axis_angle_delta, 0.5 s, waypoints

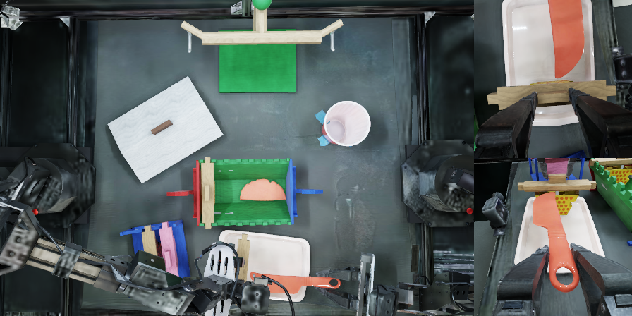R -213 -162 78, 10 96 -25, 99 -11 1, 21. L -189 12 95, -5 -46 -89, -99 11 0, 33. Camera 5 0 900, 7 2 -100, -1 -100 -2

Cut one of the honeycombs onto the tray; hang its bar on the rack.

right position: -0.2 0.2 -0.4; rotation: -0.92 -0.11 0.38 0.3; gripper: 0.0
left position: 0.0 0.0 0.0; gripper: 0.0
